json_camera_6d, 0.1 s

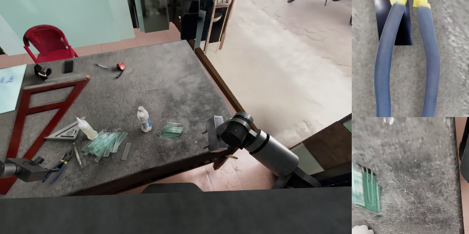R 146 118 771, -28 37 89, 4 93 -37, 70. L -630 253 760, 12 25 96, 92 33 -20, 73. Base. Camera 849, 2 -55 -83
{"right": {"position": [0.146, 0.118, 0.771], "rotation": [0.960, 0.070, 0.270, 0.038, 0.927, -0.374], "gripper": 0.070}, "left": {"position": [-0.630, 0.253, 0.760], "rotation": [0.365, -0.911, 0.193, 0.923, 0.327, -0.204], "gripper": 0.073}, "base": [0.000, 0.000, 0.000]}

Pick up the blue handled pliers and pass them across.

{"right": {"position": [0.146, 0.118, 0.770], "rotation": [0.960, 0.070, 0.271, 0.039, 0.926, -0.376], "gripper": 0.070}, "left": {"position": [-0.630, 0.259, 0.769], "rotation": [0.358, -0.913, 0.194, 0.926, 0.320, -0.202], "gripper": 0.072}, "base": [0.000, 0.000, 0.000]}
